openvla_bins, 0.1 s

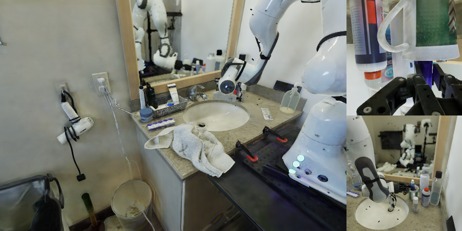R 348 -237 1124, 26 -29 92, -96 -20 21, 22. Camera 498, 0 -86 -51

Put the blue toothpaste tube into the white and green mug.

128 128 128 128 128 128 1
